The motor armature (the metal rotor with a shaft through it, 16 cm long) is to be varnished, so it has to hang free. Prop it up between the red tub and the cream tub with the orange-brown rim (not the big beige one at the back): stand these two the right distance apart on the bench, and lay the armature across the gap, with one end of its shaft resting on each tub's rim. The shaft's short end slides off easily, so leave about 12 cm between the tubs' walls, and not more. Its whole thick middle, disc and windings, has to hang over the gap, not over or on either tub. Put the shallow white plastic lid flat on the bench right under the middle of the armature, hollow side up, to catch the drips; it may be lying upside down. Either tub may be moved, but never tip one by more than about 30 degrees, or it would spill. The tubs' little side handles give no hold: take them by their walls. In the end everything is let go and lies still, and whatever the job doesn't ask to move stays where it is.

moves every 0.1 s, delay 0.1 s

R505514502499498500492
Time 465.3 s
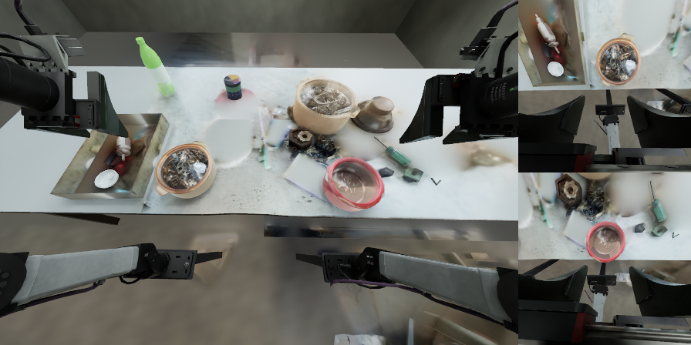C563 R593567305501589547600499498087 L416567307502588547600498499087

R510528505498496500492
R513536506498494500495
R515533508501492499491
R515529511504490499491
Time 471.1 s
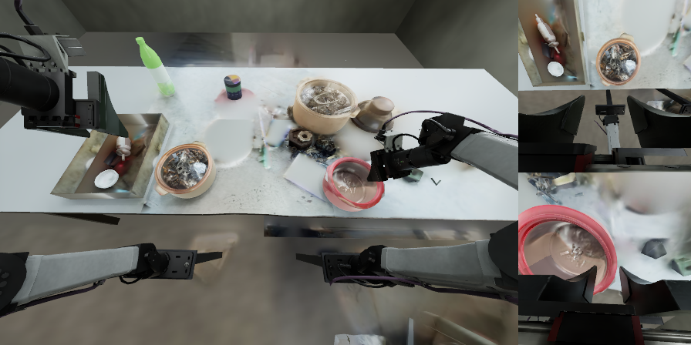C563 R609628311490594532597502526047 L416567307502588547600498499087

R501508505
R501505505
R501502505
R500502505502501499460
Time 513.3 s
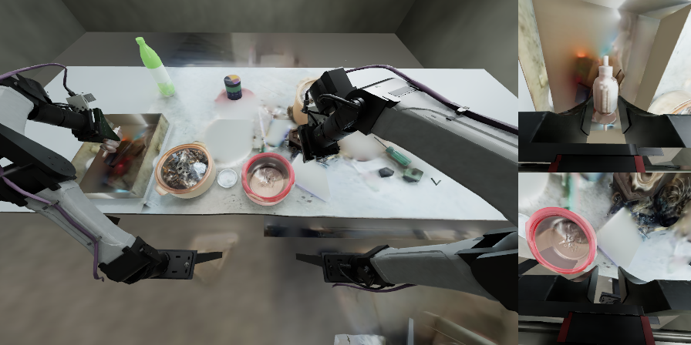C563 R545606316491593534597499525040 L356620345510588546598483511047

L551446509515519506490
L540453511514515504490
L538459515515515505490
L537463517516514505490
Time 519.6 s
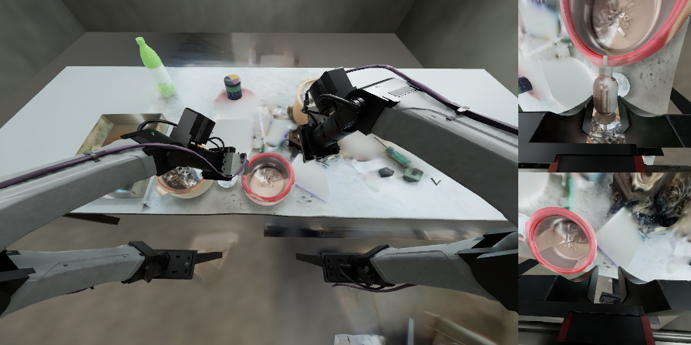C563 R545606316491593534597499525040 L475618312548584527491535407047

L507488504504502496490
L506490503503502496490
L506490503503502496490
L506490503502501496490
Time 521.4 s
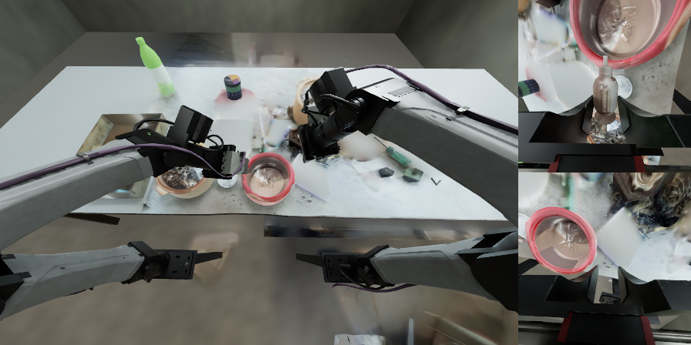C563 R545606316491593534597499525040 L476616313551581528491538408047

L495504504
L493510502501498501490
L492513500
L492514500
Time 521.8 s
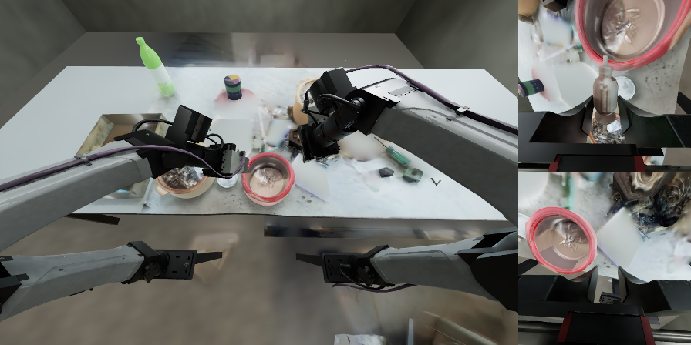C563 R545606316491593534597499525040 L477615314553579531491541409047

L493515501
L493514502
L493515502
L493517502
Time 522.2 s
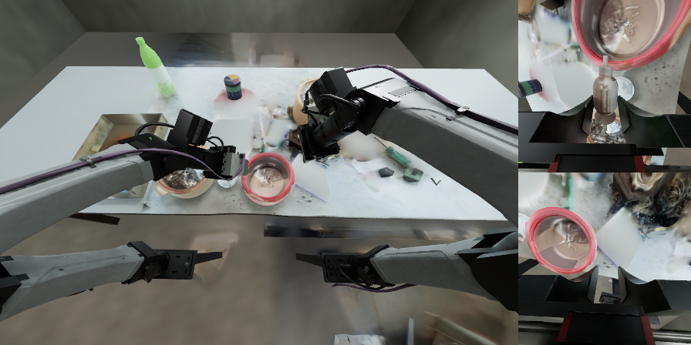C563 R545606316491593534597499525040 L476617314553579531492541409047

L493517502
L492518500499498502490
L491518499498498503490
L491518498497498503490
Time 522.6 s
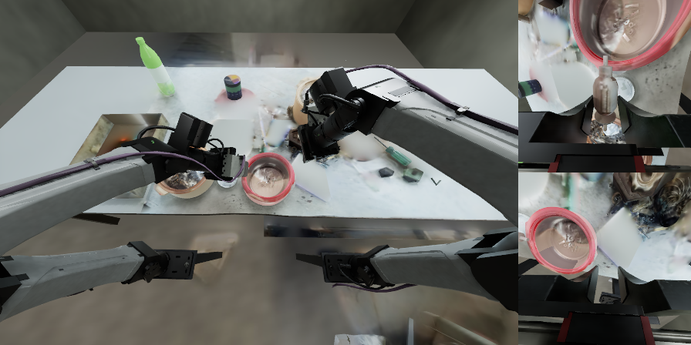C563 R545606316491593534597499525040 L476619314553579531492541409047

L490517497496498504490
L489518496496498504490
L489519495495498504490
L488521493494498505490
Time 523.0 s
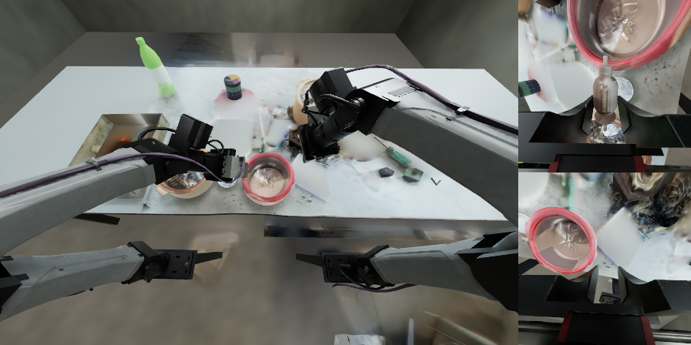C563 R545606316491593534597499525040 L476620313553579531492541409047

L487522492493497505490
L486523491493497506490
L485525489492497506490
L484527487491497507490
L483528486490497507490
L482530484489497508490
L481532482488497508490
L480533481488497509490
L479534479487497509490
L478537477486497510490
L477538476485497510490
L476539474484497511490
L475541472483496512490
L474542471483496512490
L473544469482496513490
L472546467481496514490
L471547466480496514490
L470549464479496515490
L469551463478496515490
L468552462478496516490
L467553460477496516490
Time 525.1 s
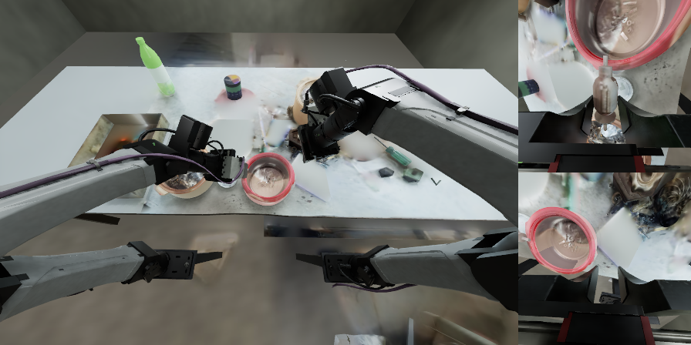C563 R545606316491593534597499525040 L476620313553579531492541409047

L468552460477496516490
L468552460477496516490
L468552460477496516490
L469550461477496515490
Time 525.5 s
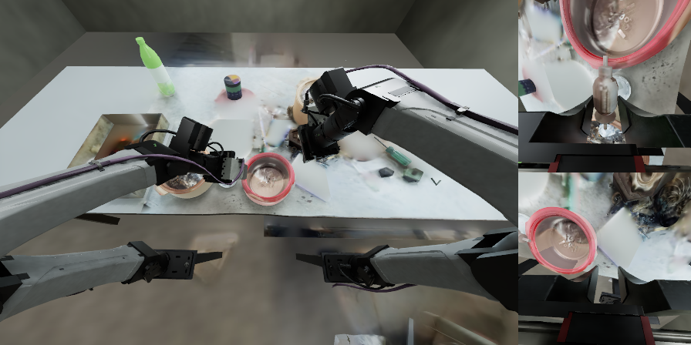C563 R545606316491593534597499525040 L475622312552580529492539408047

L500500500500500500490
hold
L498503498
L497503499
L497503499499499501536
L497503499498499501536
L497503498498499501531
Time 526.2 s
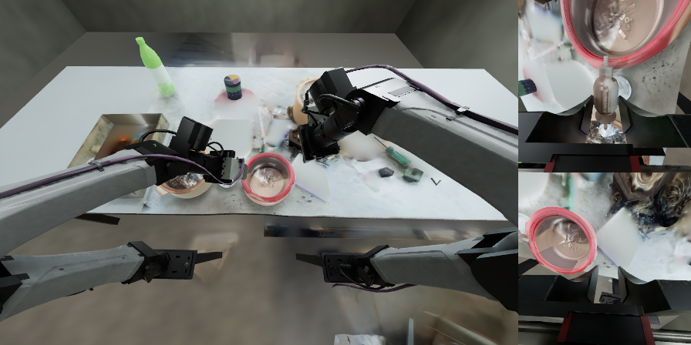C563 R545606316491593534597499525040 L476620313553578532492542410080

L495510494495499503500
L492515492494499504500
L492515492494499504500
L492515492494499504500
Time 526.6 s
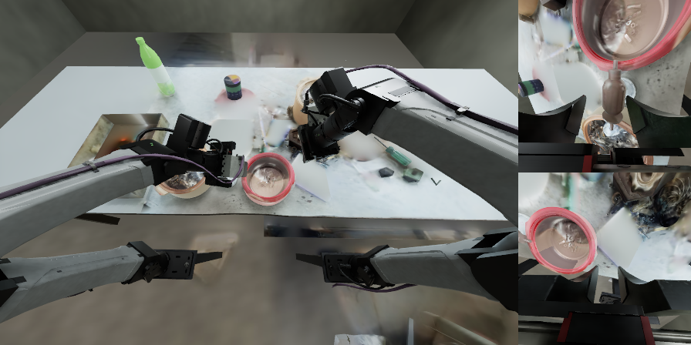C563 R545606316491593534597499525040 L476619314554577533493543410082

L491495482494499504500
L490475472494499504500
L476460470491501504500
L461459472486502505500
L445474474479503507500
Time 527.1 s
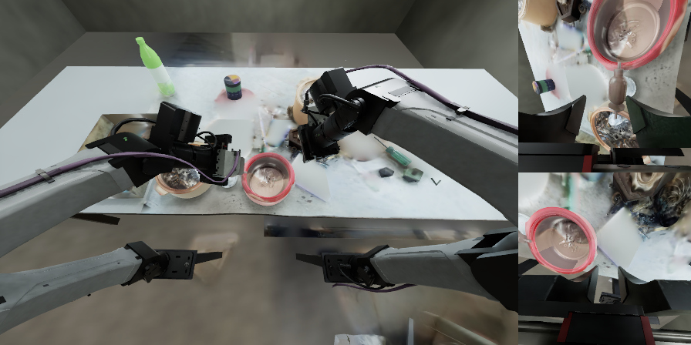C563 R545606316491593534597500525040 L476604312557574536493549413082

L436487473474505509500
L437491468472509508500
L442492467470511507500
L462506465472510505500
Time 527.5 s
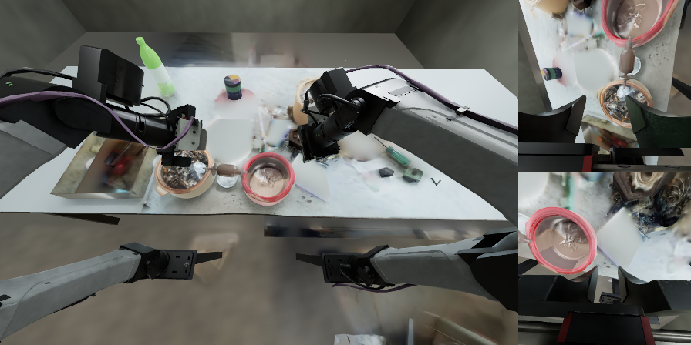C563 R545606316491593534597500525040 L457586315555577533492545411082

L482518463474509503500
L496526462477507502500
L499524470480504502500
L499522477482502501500
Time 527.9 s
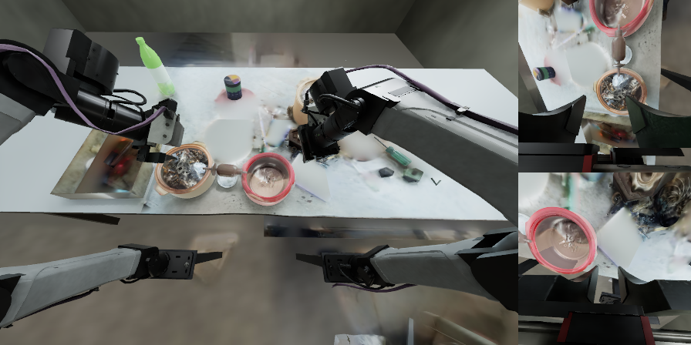C563 R545606316491593534597500525040 L450584311554581523485537408082

L498521480483501501500
L499520481484500501500
L499520482484500501500
L498520482484500501500
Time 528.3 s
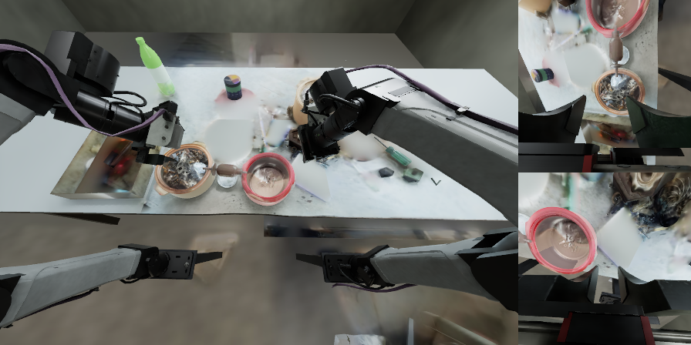C563 R545606316491593534597500525040 L450584310555581522483536408082

L498520482484500501500
L498520482484500501500
L498520482484500501500
L498520482484500501500
L499518484485500501500
L499515484487500501500
L499514484487500501500
